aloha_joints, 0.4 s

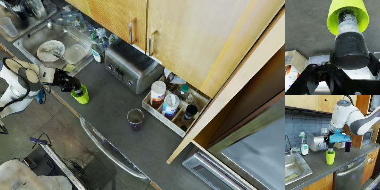R joints 4 -16 38 -144 -39 141 89, 430 275 319, 56 -22 -80, 32 95 -3, 58. Camera 276 -331 1181, 35 30 -89, 66 -75 1
[0.070, -0.280, 0.671, -2.507, -0.680, 2.463, 1.551, 0.67]

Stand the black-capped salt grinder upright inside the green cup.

[0.049, -0.263, 0.684, -2.537, -0.730, 2.522, 1.617, 0.20]
